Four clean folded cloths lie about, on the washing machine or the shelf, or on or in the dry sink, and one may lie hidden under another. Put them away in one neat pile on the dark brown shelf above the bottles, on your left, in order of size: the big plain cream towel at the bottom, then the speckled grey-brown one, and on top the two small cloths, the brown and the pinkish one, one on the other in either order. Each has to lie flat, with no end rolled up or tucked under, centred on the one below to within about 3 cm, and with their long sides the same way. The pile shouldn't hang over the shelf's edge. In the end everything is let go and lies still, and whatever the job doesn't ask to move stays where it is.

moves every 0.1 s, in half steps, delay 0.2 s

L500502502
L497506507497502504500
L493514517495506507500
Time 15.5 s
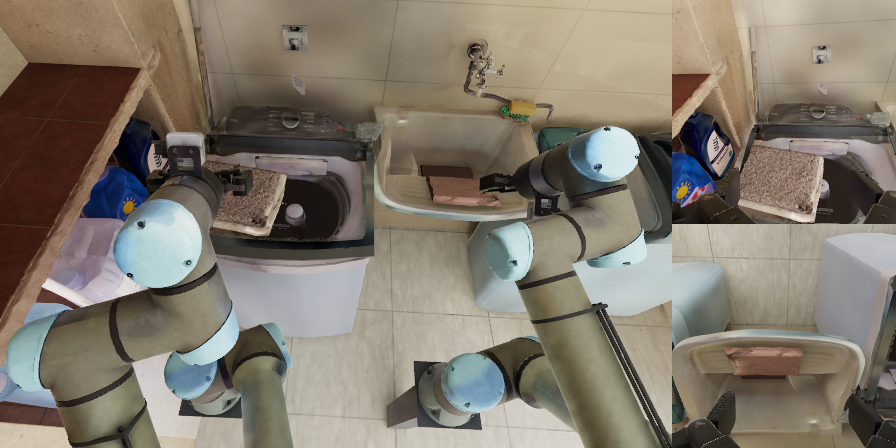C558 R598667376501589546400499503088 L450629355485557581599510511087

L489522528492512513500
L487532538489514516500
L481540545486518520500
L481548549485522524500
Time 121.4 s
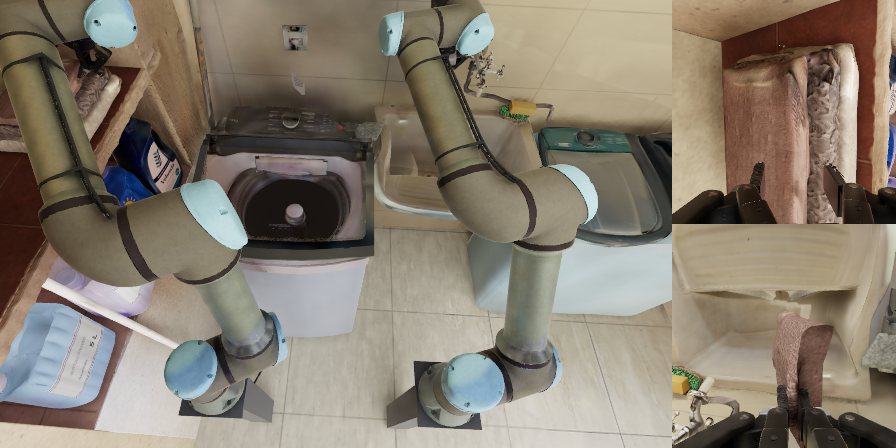C558 R579669478522594525402520508010 L357633426439579503579561495050

hold
hold
hold
hold
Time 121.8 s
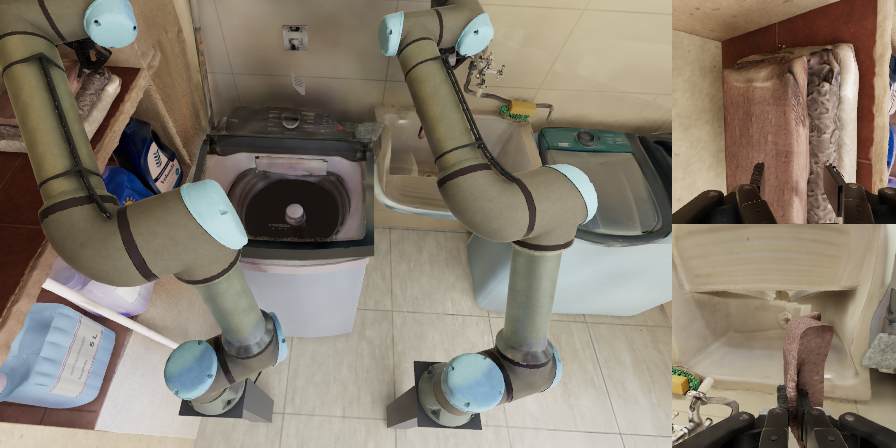C558 R579670478522595524402520508010 L357633426439579503579561495050

hold
hold
hold
hold
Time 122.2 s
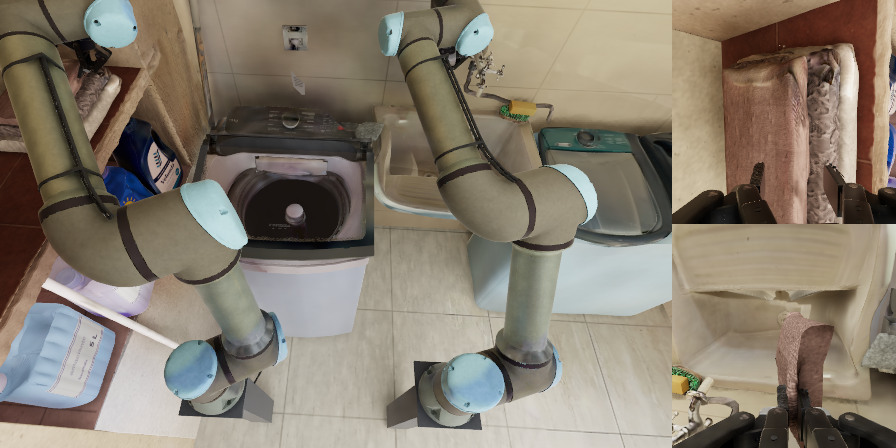C558 R579670478522595524402520508010 L357633426439579503579561495050

hold
hold
hold
hold
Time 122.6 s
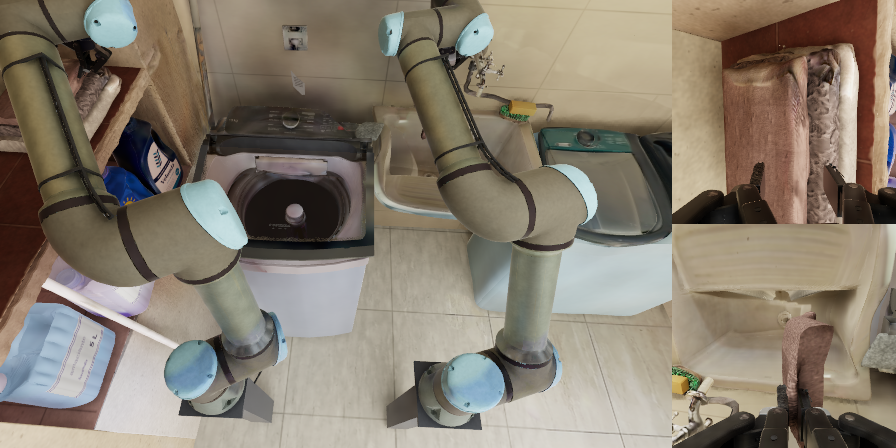C558 R579670478522595524402520508010 L357633426439579503579561495050

hold
hold
hold
hold
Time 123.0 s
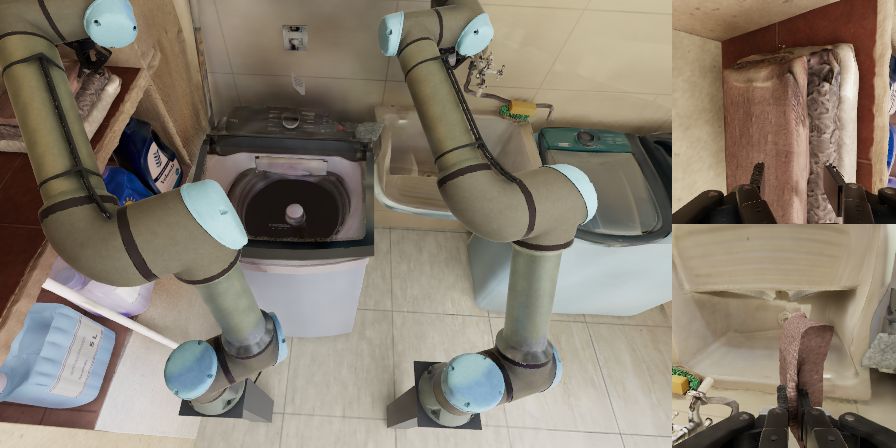C558 R579670478522595524402520508010 L357633426439579503579561495050

hold
hold
hold
hold
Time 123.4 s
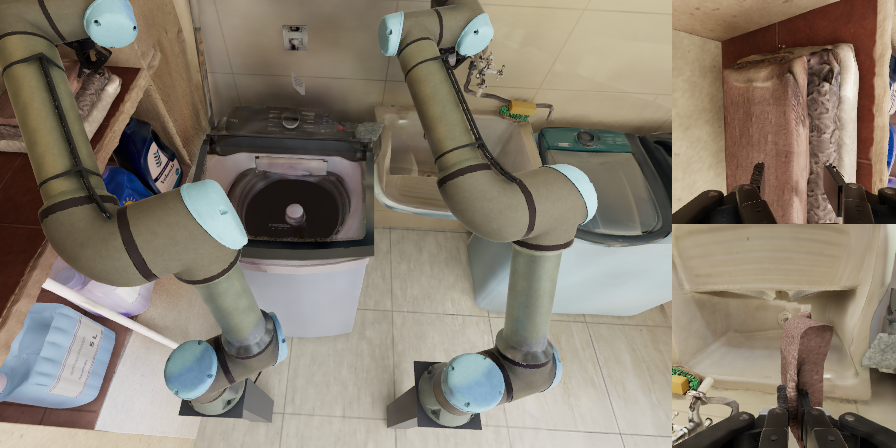C558 R579670478522595524402520508010 L357633426439579503579561495050

hold
hold
hold
hold
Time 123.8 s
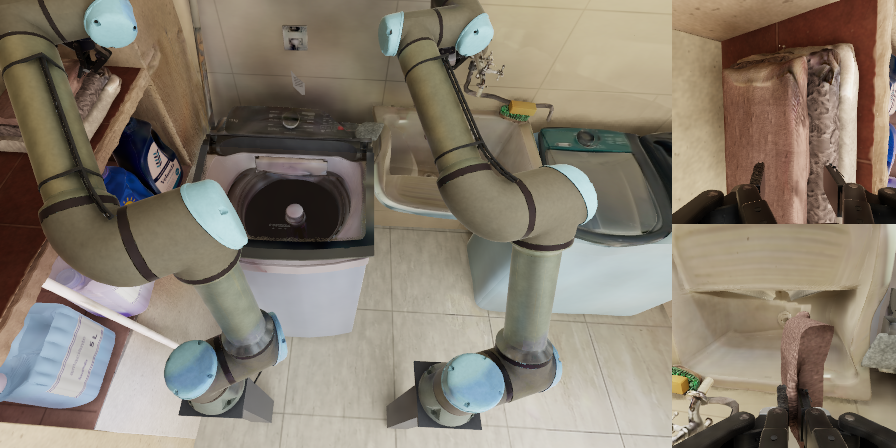C558 R579670478522595524402520508010 L357633426439579503579561495050

hold
hold
hold
hold
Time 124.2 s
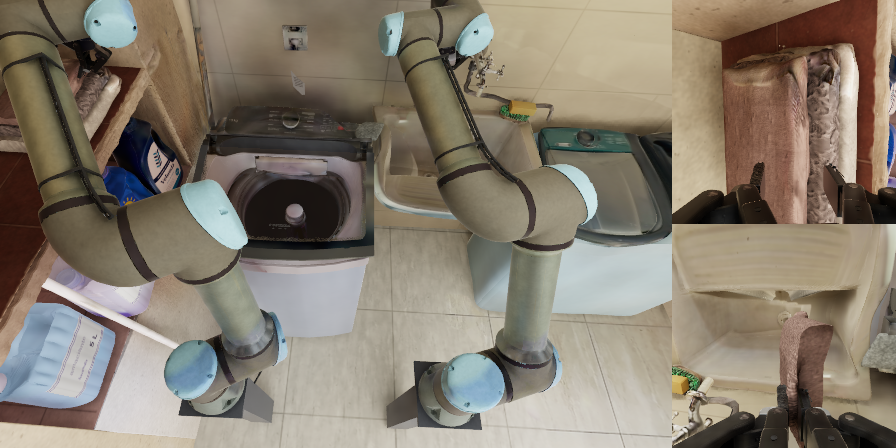C558 R579670478522595524402520508010 L357633426439579503579561495050

hold
hold
hold
hold
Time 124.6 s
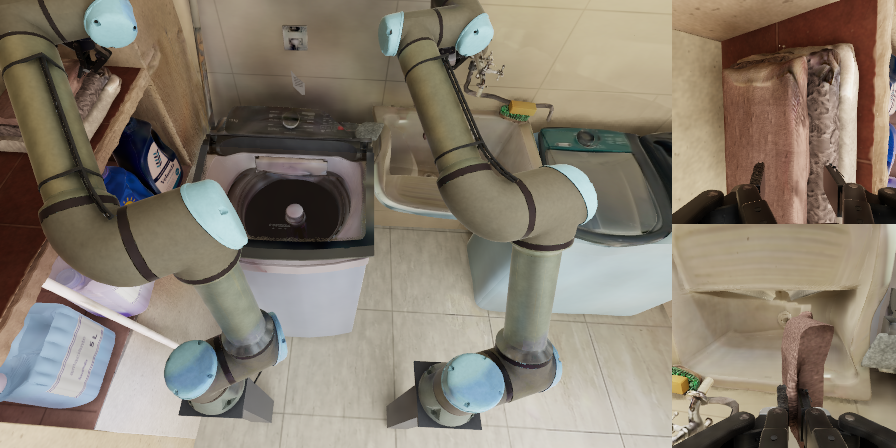C558 R579670478522595524402520508010 L357633426439579503579561495050

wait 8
R471504482497500504491
R398518436490498508491
R312532365479498516491
R263540301472496519491
R342526354479498512491
R363528344478498508491
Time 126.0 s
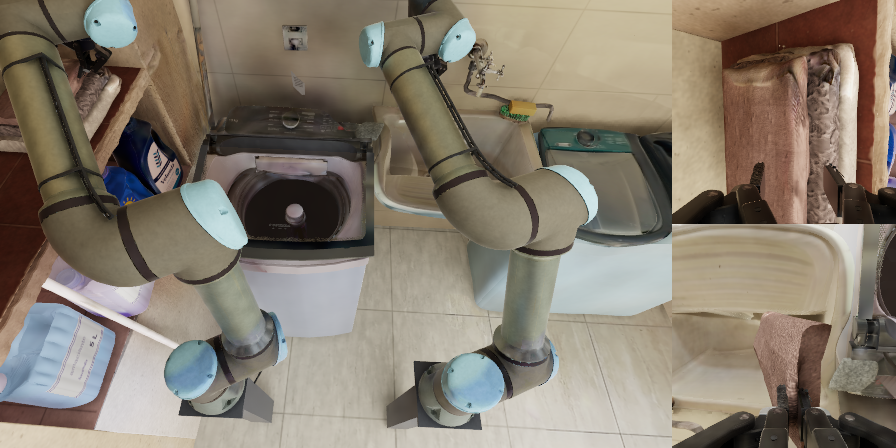C558 R552675459514598514401513505009 L357633426439579503579561495050

R386526346478500506491
R384530336478500506491
R452510422491500502491
R490502480
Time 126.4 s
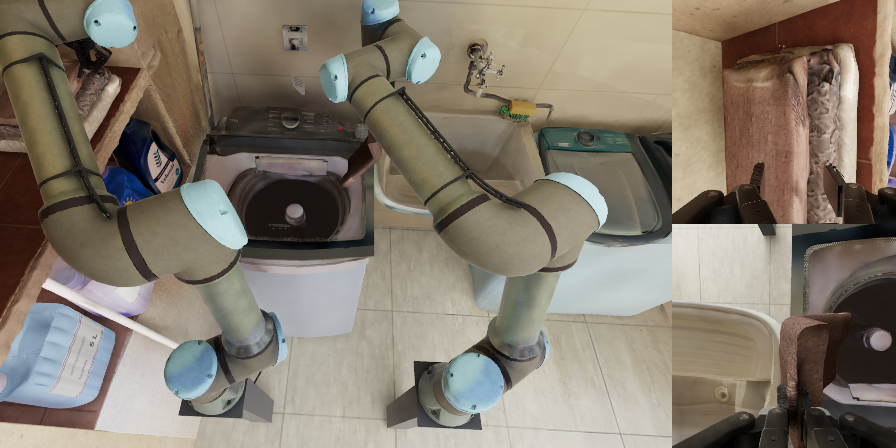C558 R530680434510600502401510503009 L357633426439579503579561495050

hold
hold
hold
hold
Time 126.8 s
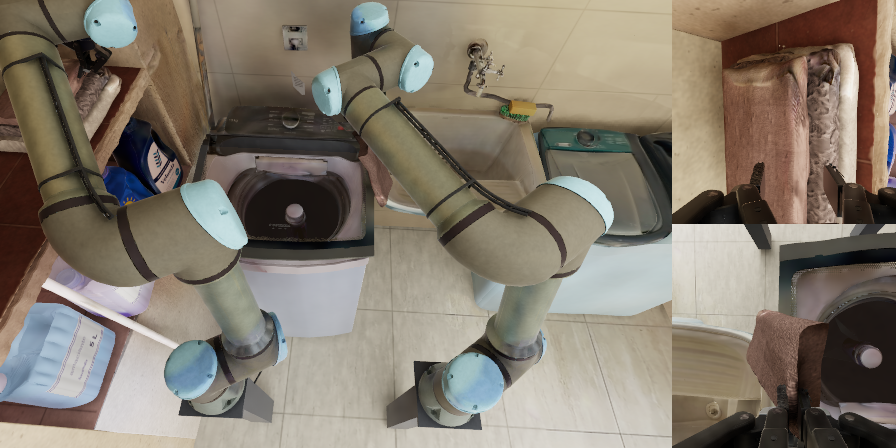C558 R527681428509600500400509503009 L357633426439579503579561495050

R478514506
R419558519504500499491
R340620529511500498491
R282668524516500499491
